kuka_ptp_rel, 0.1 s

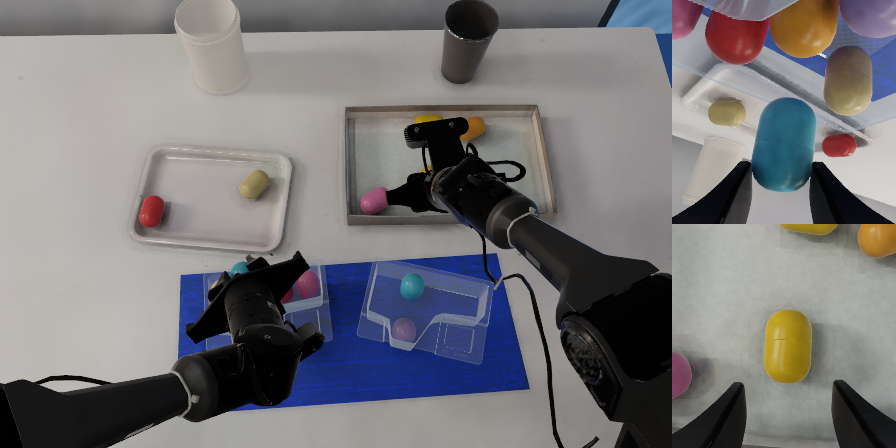R joints 28 114 -73 -22 30 34, 436 -142 64, 48 0 -88, 13 -99 7, 45. L joints -60 93 -46 60 57 45, 281 133 116, 68 27 -68, -52 84 -18, 31. Camera 9 1 855, 42 1 -91, 0 -100 -1

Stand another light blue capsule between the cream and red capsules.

R: PTP_REL {A1 -0.19, A2 0.00, A3 -0.05, A4 0.53, A5 -0.09, A6 -0.20}
R: GRIP(46.1)
L: PTP_REL {A1 -0.15, A2 0.06, A3 0.24, A4 0.33, A5 -0.02, A6 -0.42}
L: GRIP(26.7)
